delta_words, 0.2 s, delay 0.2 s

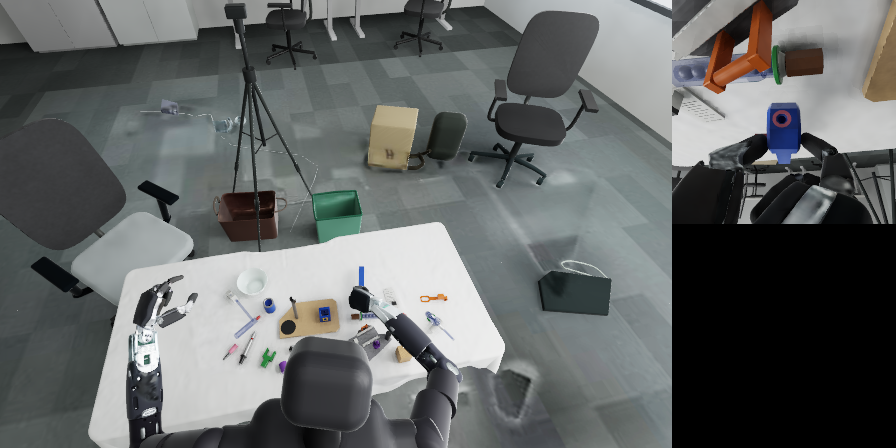R 88 1119 552, 4 75 66, -100 -1 8, 29, tips 17 15 127, 21 75 147, 6 38 86, -11 34 83, -29 33 81. L -421 818 444, 61 16 78, -50 -68 53, 48, tips -35 1 128, -36 77 145, -11 34 84, 6 36 82, 22 39 80. Camera 1186, 0 78 63, 100 0 0

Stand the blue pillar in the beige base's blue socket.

R left 37 up 56 near 55 tipaway 2 ccw 21 tipleft 7 close 29i500500500 L right 91 down 2 away 5 tipaway 10 cw 18 tipleft 26 close 4
